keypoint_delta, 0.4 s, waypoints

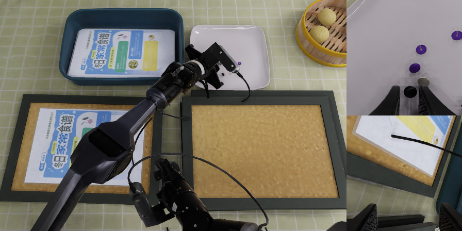R -21 759 199, -35 66 66, -32 -75 58, 50. L 120 838 553, 47 64 61, 61 27 -75, 14. Camera 866, 0 91 41, 100 0 0

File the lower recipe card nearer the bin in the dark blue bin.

R500500500502503497498497502 L506491498515502488490489519
